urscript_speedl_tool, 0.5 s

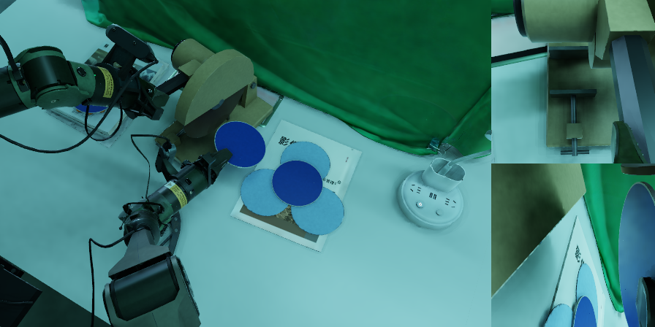R -41 733 413, 65 21 73, 30 -95 1, 3. L -159 565 444, 42 77 48, 76 0 -66, 24. Camera 829, 1 88 47, 100 -1 0

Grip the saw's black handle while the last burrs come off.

speedl(in_tool([0.000, 0.001, 0.000, 0.00, 0.00, 0.00]), a=5) # right
rq_move(255) # right
speedl(in_tool([0.000, 0.000, 0.000, 0.00, 0.00, 0.00]), a=5) # left
rq_move(255) # left
